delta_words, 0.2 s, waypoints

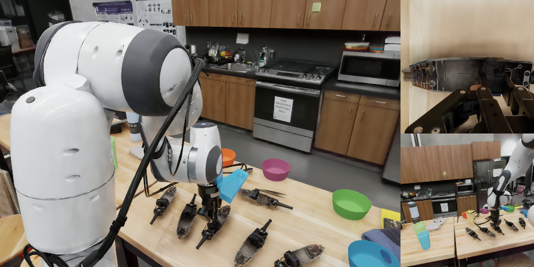R 13 637 664, 5 100 -4, -50 0 -87, 21. Camera 676, -2 43 90, 100 4 0

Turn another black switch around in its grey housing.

R up 11 near 1 close 21
